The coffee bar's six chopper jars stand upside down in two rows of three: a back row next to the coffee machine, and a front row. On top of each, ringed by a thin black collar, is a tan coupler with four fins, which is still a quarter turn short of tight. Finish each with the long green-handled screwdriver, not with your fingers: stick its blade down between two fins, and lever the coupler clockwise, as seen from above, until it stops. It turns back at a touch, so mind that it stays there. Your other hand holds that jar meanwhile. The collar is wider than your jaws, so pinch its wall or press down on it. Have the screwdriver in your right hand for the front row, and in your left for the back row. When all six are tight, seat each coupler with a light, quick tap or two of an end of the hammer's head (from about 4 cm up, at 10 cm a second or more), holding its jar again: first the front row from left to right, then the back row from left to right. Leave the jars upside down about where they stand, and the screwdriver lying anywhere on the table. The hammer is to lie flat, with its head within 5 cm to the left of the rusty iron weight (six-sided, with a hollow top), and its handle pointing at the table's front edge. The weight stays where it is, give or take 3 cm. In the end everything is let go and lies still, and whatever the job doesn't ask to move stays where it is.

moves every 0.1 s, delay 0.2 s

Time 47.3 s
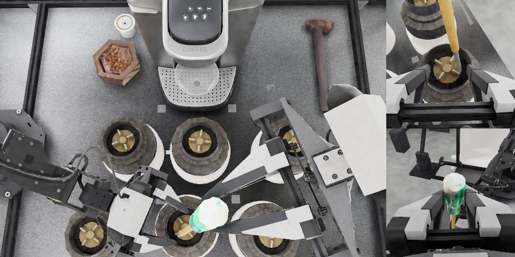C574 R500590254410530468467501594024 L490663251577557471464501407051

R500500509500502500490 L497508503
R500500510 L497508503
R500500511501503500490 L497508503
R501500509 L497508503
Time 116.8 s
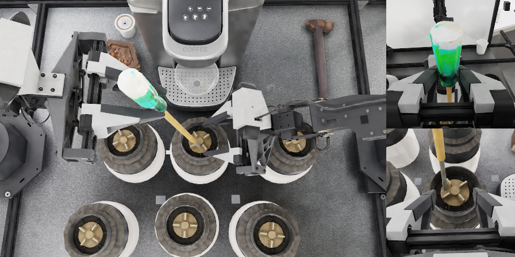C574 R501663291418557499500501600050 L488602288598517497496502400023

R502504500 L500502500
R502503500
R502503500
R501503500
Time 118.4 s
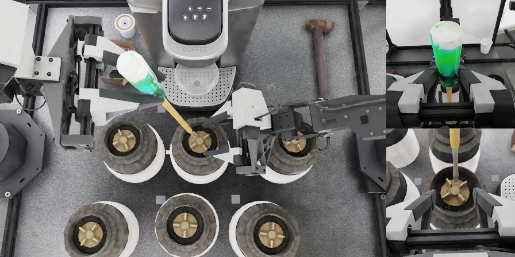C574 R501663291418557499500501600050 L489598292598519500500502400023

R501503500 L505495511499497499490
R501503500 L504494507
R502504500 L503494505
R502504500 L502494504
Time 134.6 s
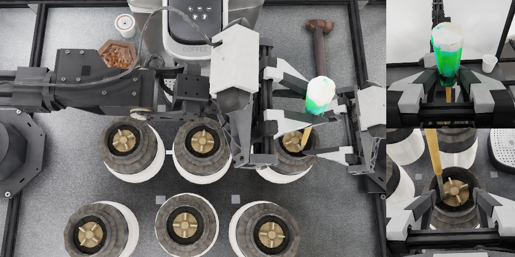C574 R547663291418557499499500600050 L538604286598520497497501400023

R503505500 L496494501
R503505500 L496494501
R502505500 L496494501
R503505500 L497494501
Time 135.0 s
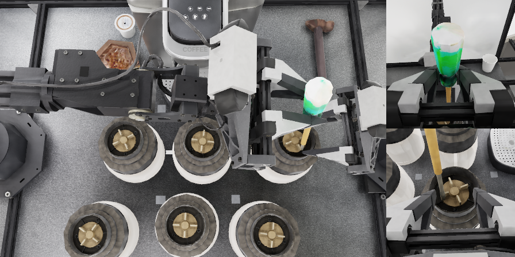C574 R547663291418557499499500600050 L537604286598520497497501400023

R503505500 L498495501
R503505500 L498494501
R502505500 L499495501
R502505500 L499495501
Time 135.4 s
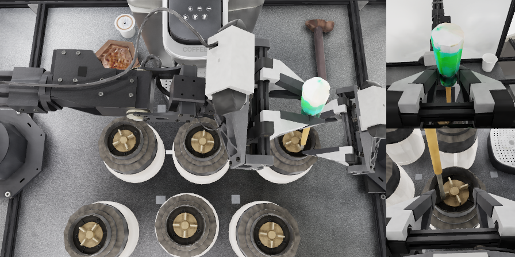C574 R547663291418557499499500600050 L537604286598520497496501400023

R503505500 L500496502
R503505500 L500496502
R503505500 L500497503
R503505500 L500497502
R502505500 L500497501
R503505500 L500499501
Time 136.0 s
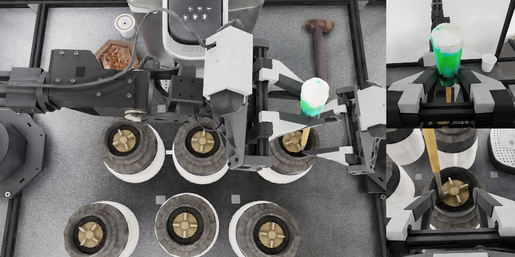C574 R547663291418557499499500600050 L537603285598520497496502400023

R503505500
R503505500
R503505500
R503505500
R502502500 L499493500
R501499500 L498487500
R502488500 L496480500
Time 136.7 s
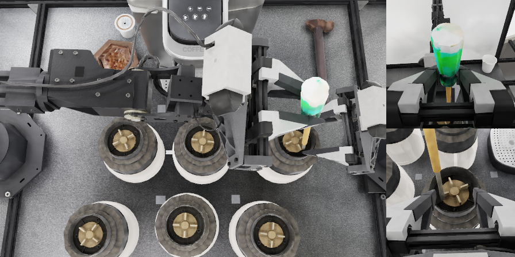C574 R547663291418557499499500600050 L536603285598519497496502400023

R503475500 L495476500
R506474515499510498493 L494469500
R509477531499519497493 L493462499501501501490
R513491546499528496500 L474476492506502508490
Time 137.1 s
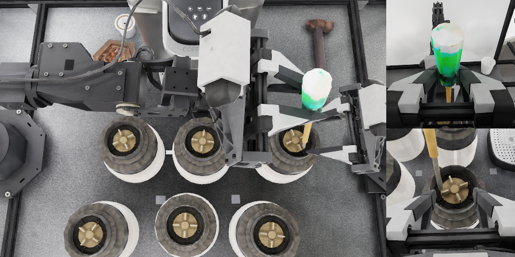C574 R549660292421561501503502600047 L535596285598520497496501400023

R516500555499533495500 L456493486510503514490
R518506558498535494500 L444508481514505519490
R518509558498536494500 L441521478516506522490
R519510558497537494500 L441528478516507523490
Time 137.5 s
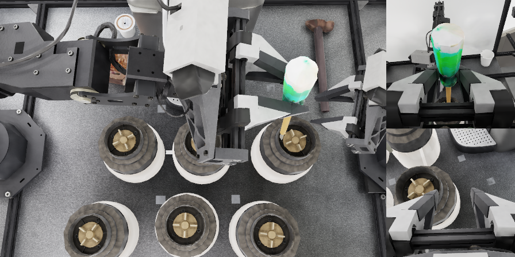C574 R554661307429567523534504594043 L525588283596529497494508400023

R518510557497535495500 L441530480516508523490
R518509558497534495500 L441531480517510523490
R518509558497534496500 L441531480517511524490
R517509558496533496500 L441532480517512524490
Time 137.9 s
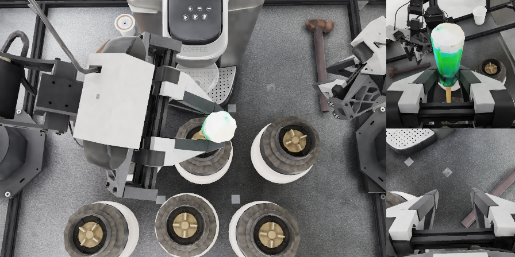C574 R562668329455575548576504565043 L500594274584555496479525405023

R517509557496531497500 L441532480517513524490
R518509558496530497500 L441532480517515524490
R518509558497529498500 L442532480518516524490
R515513552498524498500 L442532480518518523490
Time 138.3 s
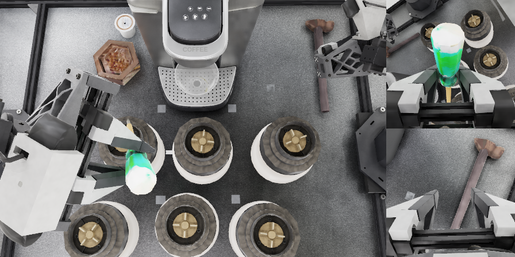C574 R568673346478581555594503533043 L481600268569572496460533415023

R512517545499519498500 L442533480518519523490
R506522530500511499500 L444538479518520522490
R502524518501505500500 L447543480519521522490
R499524509 L452549480519522520490
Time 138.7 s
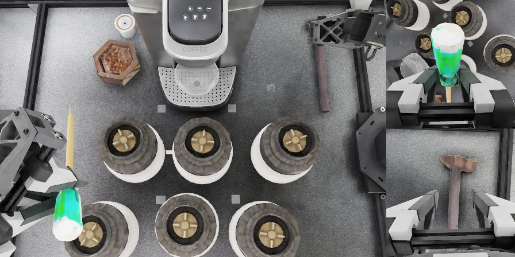C574 R575683363499585553600500503043 L457609260547588499432535436023

R499526505 L456554480519522519490
R501516502 L463559480517521517490
R501504501 L467564481517520516490
R502497501 L472567483516519514490
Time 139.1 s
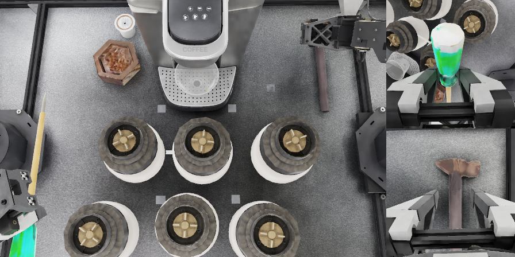C574 R574693365499585553600501501043 L441624252530595505412530464023

R502496501 L474569482516518514490
R503496501 L475570483516518513490
R502495501 L474570483516518512490
R501496501 L474570484516518512490
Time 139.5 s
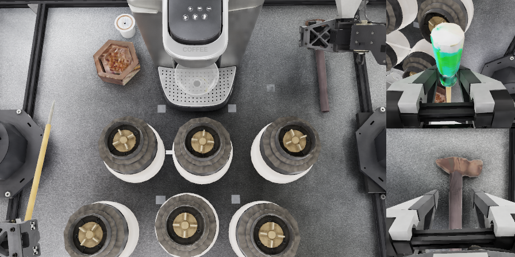C574 R574693365499585553600500502043 L432644246520597514403521488023

R501495501 L474569485516518512490
R501497501 L475569487516516511490
L476569490516515510490
L480567494514513508490
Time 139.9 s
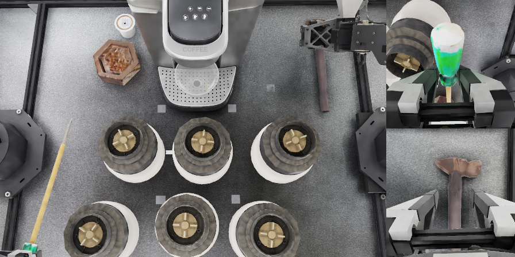C574 R574692365499584554600500502043 L425662239514597522401512509023

L483566498512510507490
L489565503509506505490
L493564507507503503490
L496556509506501502490
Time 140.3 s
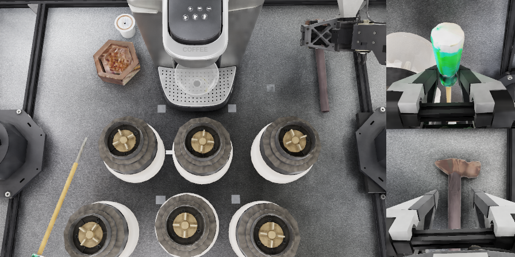C574 R574692365499584554600500502043 L419685234511595530403503525023

L496548509505500502490
L495531511506500502490
L495518512506500502490
L496510512506500502490
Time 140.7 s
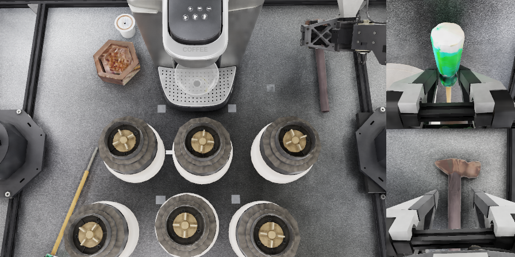C574 R574692365499584554600500502043 L419699234511595530403503526023

L495509512505500502490
L496509512505500502490
L496508512505500502490
L496506509504500501490
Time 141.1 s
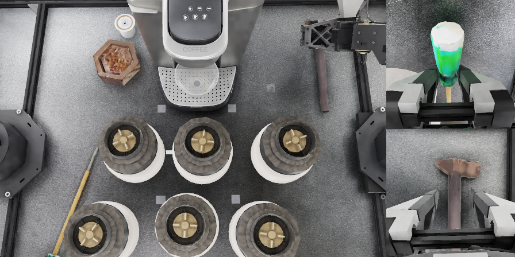C574 R574692365499584554600500502043 L419701234511594531403502526023

L498503506503500501490
L498502503
hold
hold
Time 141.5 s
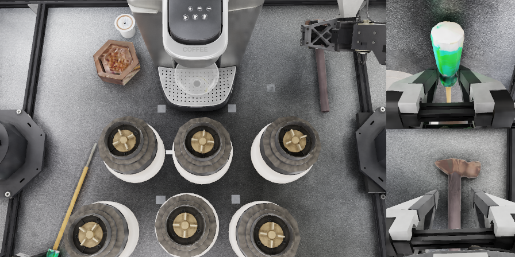C574 R574692365499584554600500502043 L418702236510593534403500526023

hold
R501509499 L500500500500500500524
R502517498 L500500500500500500524
R501524497 L500500500500500500519
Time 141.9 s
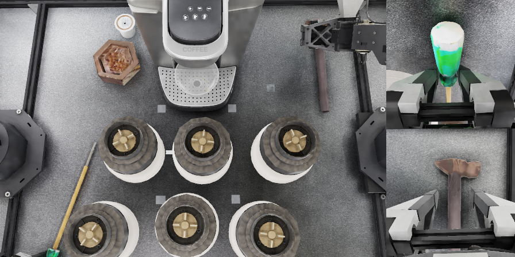C574 R574692365499584555600501501043 L418702236509593534403500526026

R501525498
R501517498 L500485500
R500509499 L500472500
R500504499 L501465498
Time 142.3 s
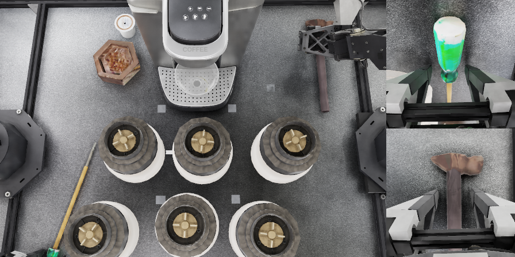C574 R574699365498584555600502501043 L418702237509593535403500526045

R501503499 L502473495
R501503499499500500460 L502476495
R501503499500499500460 L502478495
R502502499500500500471 L502478495
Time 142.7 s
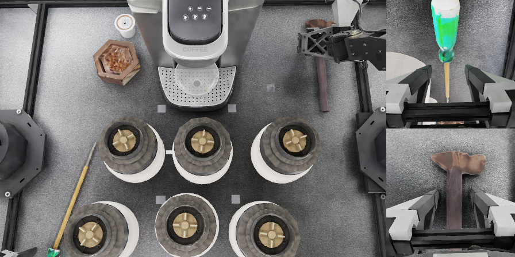C574 R574700365498584555600501502029 L418693238509593536403499526045

R501502499499500500481 L502481495
R501502499499500499481 L502483495
R501502499499500499481 L502485495
R501502499 L502486495
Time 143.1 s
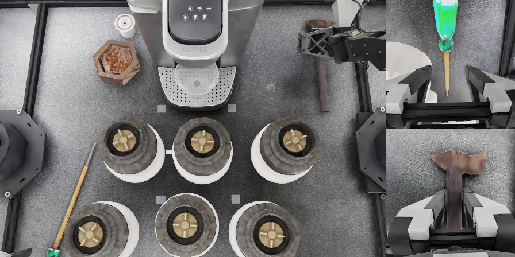C574 R574700365498584555600501503020 L418688238509593537403499526045

L502487495
R501502499 L502486495
R501502499 L502488495
R501502499 L502491495
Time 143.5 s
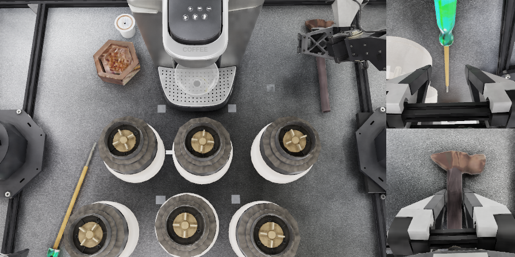C574 R574700365498584555600501503020 L418685238509593537403499526045

R501502499 L502494495
R501502499 L502495495
R501502499 L502495495
R501502499 L502495495
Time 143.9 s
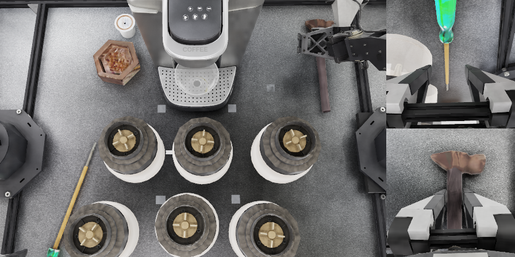C574 R574700365498584555600501503020 L418684238509593537403499526045

R501502499 L502496497
R501502499 L502497498
R501502499 L501499499
R501502499
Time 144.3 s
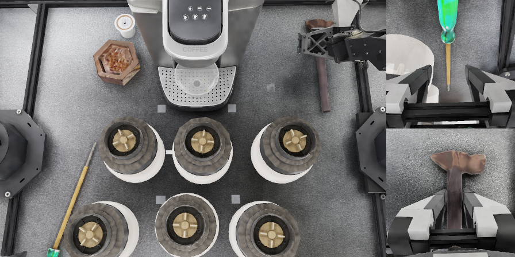C574 R574700365498584555600501503020 L418683236509593535403500526045

R501502499
R501502499
R501502499
R501488498 L500486500
R501474498 L500472500
R498453496 L500462500
R493435497503502504490 L500460500
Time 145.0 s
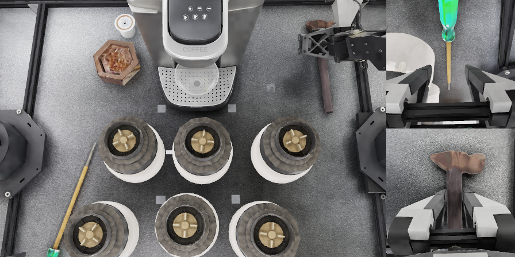C574 R576698363500585552600498504019 L418678236510593535404500526045

R487427493504502507490 L501460500498498499500
R482427488504500510490 L503461501496496498500
R476432480504498515490 L507467503492492495500
R472434473506497520490 L511473506488488493500
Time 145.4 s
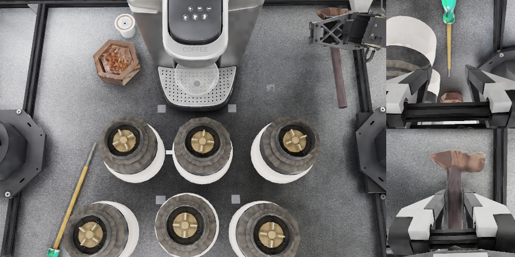C574 R576678359499585553600500502019 L418664236510594533403502525045

R466439466505494525490 L513481506486486492500
R463443462504492528490 L514489506485485492500
R462447459501490530490 L513497507486486492509
R462449457499489531490 L513501507486486492509
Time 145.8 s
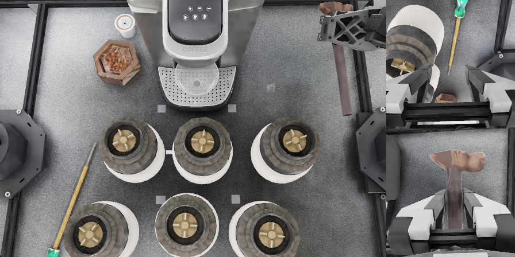C574 R567660348476580555597525507019 L422656237515597519401514510045

R461452455496488531490 L512503507486486493505
R460453454494487531490 L513504508486486493500
R457458452492486532490 L513504508486485493500
R455461451491485532490 L513504507486486493500
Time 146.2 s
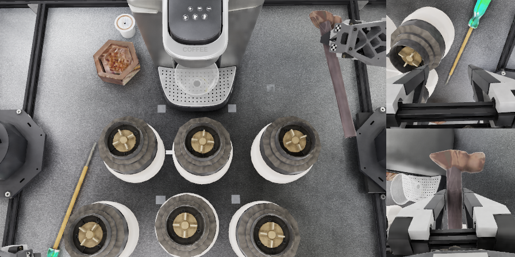C574 R556646331444569546581556515019 L426655240523597503403523490054

R453469450490485532490 L513505507486486494500
R452475449489486531490 L514505507486486494500
R452478449488486531490 L514505507485486494500
R452479449487486530490 L514505507485486494500
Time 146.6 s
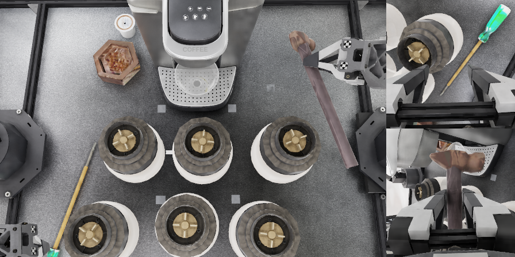C574 R541637315416548527553583516019 L430654242532594490409527470054

R452480450485487528490 L514506507485487494500
R452481450484488526490 L514505506485487495500
R451482450485489522490 L514506506485487495500
R450483450487490518490 L513506506484487495500
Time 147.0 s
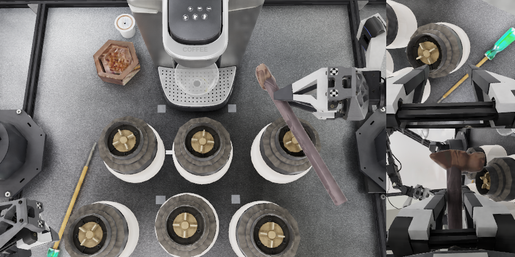C574 R525634297403523506523597505019 L434654244542588477417527451054

R448484452491493513490 L513506506484488495500
R446480453493495511490 L514505506483488495500
R445482454498498507490 L514506506483488496500
R444484455501500503490 L514506507483489496500
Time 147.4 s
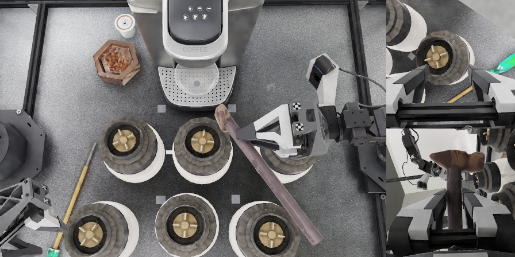C574 R509635281401512495512599494019 L439653246553578466427521435054

R443486456503502501490 L514506507483489496500
R443485456503503500490 L514506507482489496500
R444486456503504500490 L512512505485491497500
R445485456503505500490 L510517504488493498500
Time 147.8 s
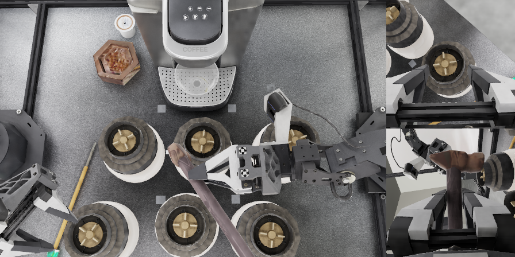C574 R490637267401517497517599499019 L443653249562566458437509423054

R445485456503506500490 L506521502493496500500
R446484456503506500490 L503522501497498501500
R447484456503506500490 L502518501
R448483457503506501490 L501514501
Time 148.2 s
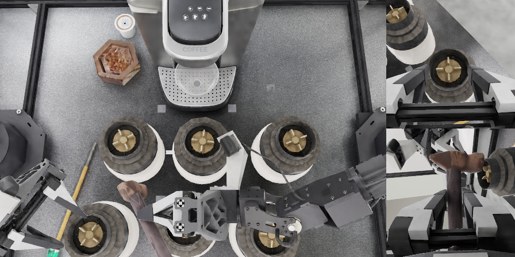C574 R471640253403523504524597506019 L445657249567558454442502419054

R454489463501505502490 L502510501
R460494471500503503490 L501510501
R469499479499502504490 L501510501
R474499485499500505490 L501509501
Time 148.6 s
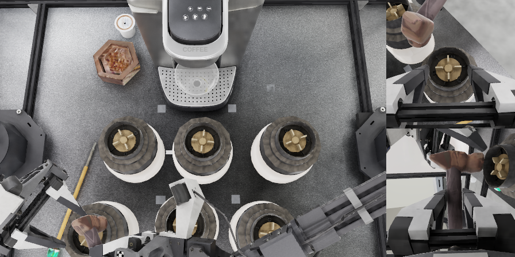C574 R456645242405528511529595509019 L445658249567558454442502419054

R484488491500500506490 L501507501
R492476493499499507490 L501503500
R496468495499499507490 L501502501
R497465496499499507490
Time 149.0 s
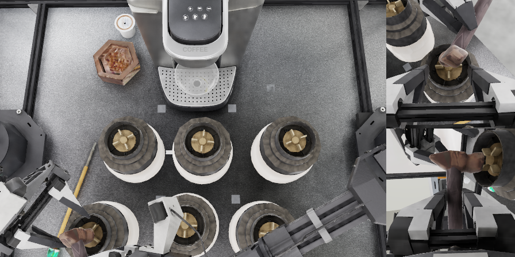C574 R448654238405529513531595508019 L445660250566559454442502418054

R498466496499499506490
R498467496500499506490
R499472497500499505490
R500476500499500505490
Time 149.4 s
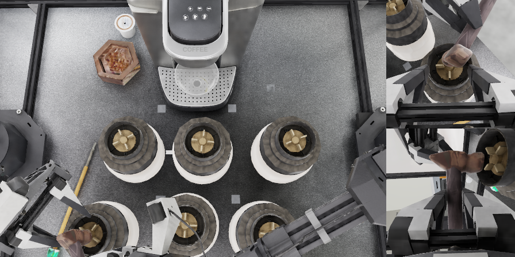C574 R447652237405528512529595508019 L445660250566560455443501418054

R501480500499500504490
R501484500
R501489500
R501495499
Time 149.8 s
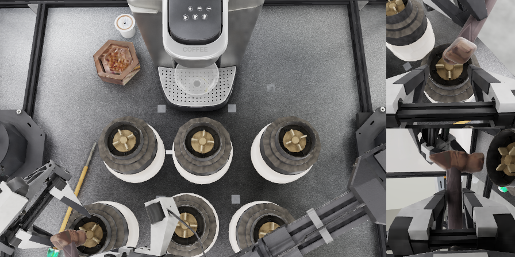C574 R447648237404524512526596508019 L445660250566560455443502418054

R501499499
hold
hold
hold
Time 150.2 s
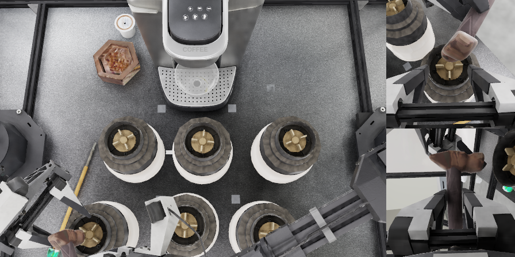C574 R447646237404524512525597508019 L445660250566560455442502418054

hold
R498500500 L500505499
R495500503 L500508499
R493500504 L499511499
R494501504 L499508499
R495505505 L498508499
R496508506 L497509499
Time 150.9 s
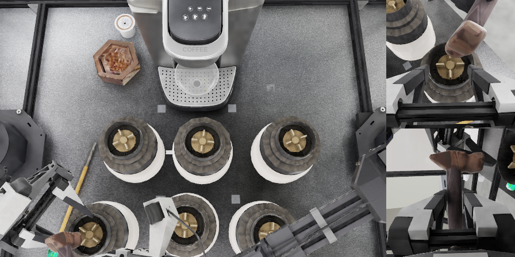C574 R447644236403523511524597507019 L446663250567560455443502418054

R496508506 L497509499
R496508506 L496511500
R496508506 L496510500
R497509505 L496510500
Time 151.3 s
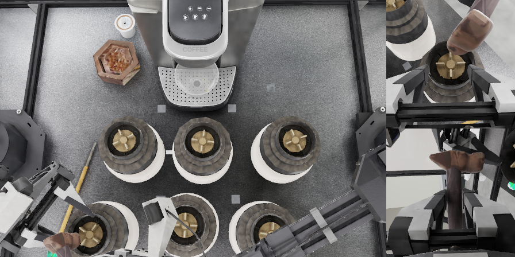C574 R446644236403523511523597507019 L446663250568558455443502418054

R498510503 L495509500502501503500
R499509501 L496509500502500503500
R500509499 L496509500502500502500
R500506498 L495509500502501503500
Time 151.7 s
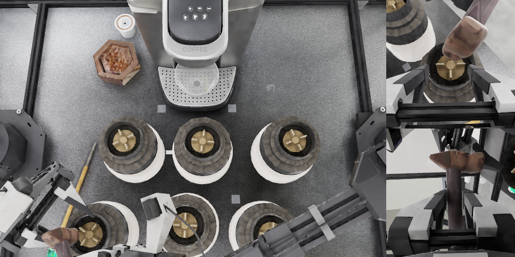C574 R446644238403523512524597507019 L446663250568557454443502418054

R500504498 L495509500502501503500
R501502498 L495509500502501503500
L495509500502501503500
L496509501502501503500
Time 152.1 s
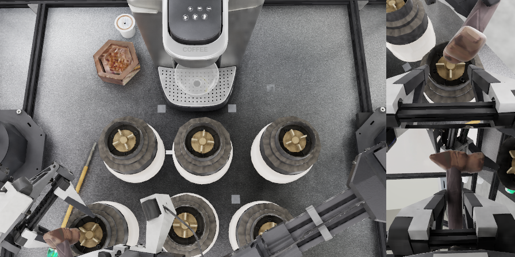C574 R446646238404524512525597508019 L446663250568557455444502418054

L496509501502501503500
L496509501502501503500
L496509500502500503500
L496509501502500503500
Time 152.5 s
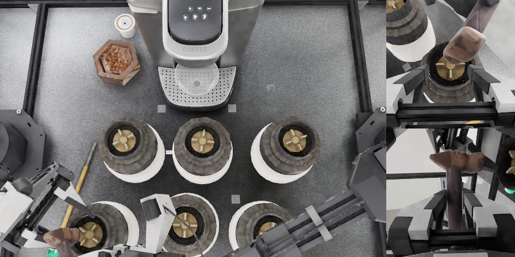C574 R446646238404524512525597508019 L446663250568557454443502418054

L496509500502501502500
L496509500502501503500
L495509501502501503500
R499517501 L495509501502500503500
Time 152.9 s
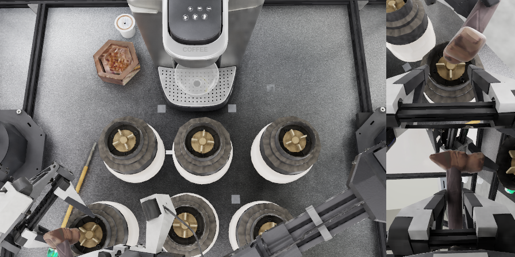C574 R446646238404524512525597508019 L446663250568557454443502418054

R499535502 L496509501502500503500
R502552506 L496509501502501503500
R505559509503500498490 L495509500502501503500
R507514512503500498490 L495509500501501503500
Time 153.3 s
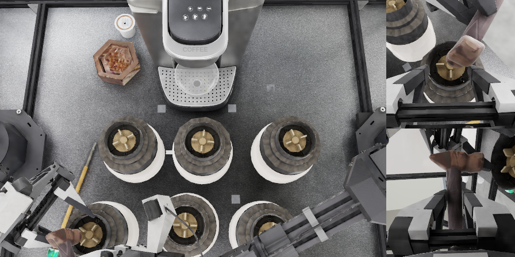C574 R446653238403522511523597505019 L446663250568557455443502418054

R507475515503500498490 L496509501501500503500
R505462515500501497490 L496509501502500503500
R503451512 L495509501502501503500
R520452508497507502490 L496493500
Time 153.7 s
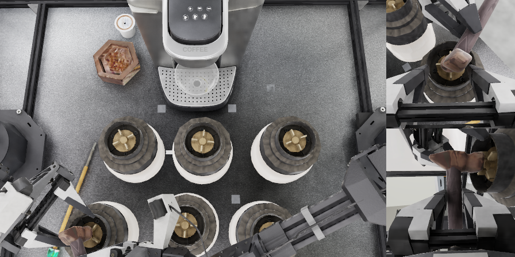C574 R447655240404525511527596511019 L446663250568557454443502418054

R538456505496512504490 L496477500502500503500
R554468503498516504490 L514471501500496501500
R561482498499515502490 L534470500499493499500
R562492498499515502490 L553481502499489499500
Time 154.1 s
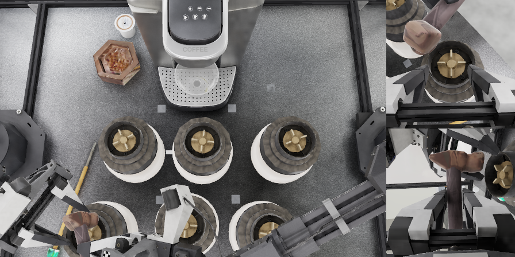C574 R456643244406524523526596505019 L446659250566561456444502417054

R559496503499516502490 L563490504499488499500
R553499507500515502490 L568494504499489499500
R548504507501513502490 L569493504499489498500
R541508506501511502490 L567494503498490498500
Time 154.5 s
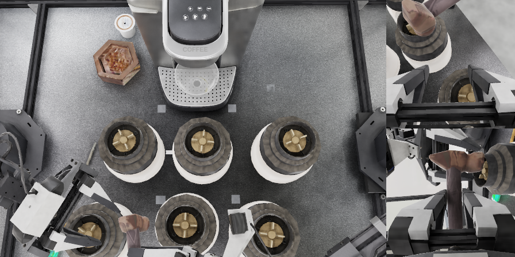C574 R476642243411523540525597500019 L466657252571561466455502411054

R536511506501510501490 L564495502499492497500
R523508504501506501490 L543503502499495497500
R512503503 L523509501499498497500
R505500503 L509505499498499497500
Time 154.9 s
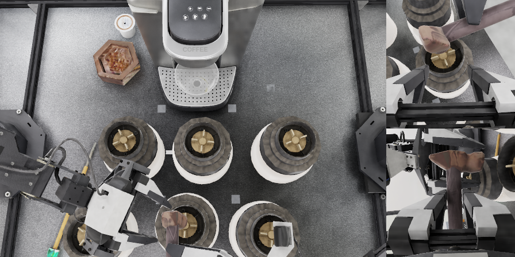C574 R488646244416521550523597497019 L486659253574562473464502407054

R503499503 L504497499498500497500
R503499503 L501494501
R503499503 L500494501
R502499502 L500495501
